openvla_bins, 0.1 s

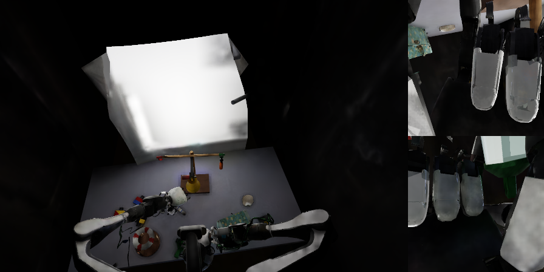R -37 526 887, -31 91 -26, 94 25 -24, 46, tips 43 102 67, 45 31 75, 27 72 3, 40 72 -13, 54 69 -27. L -138 385 1176, 22 76 61, 65 -59 48, 33, tips 30 -93 67, 28 -33 70, 28 -67 7, 43 -64 -4, 59 -60 -15. Camera 1175, -3 -65 -76

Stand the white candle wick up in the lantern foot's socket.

128 128 128 128 128 128 71 128 128 128 128 128 128 128 128 128 128 128 128 128 128 128 129 130 127 126 125 126 86 128 128 128 128 128 128 128 128 128 128 128 128 128 128 128
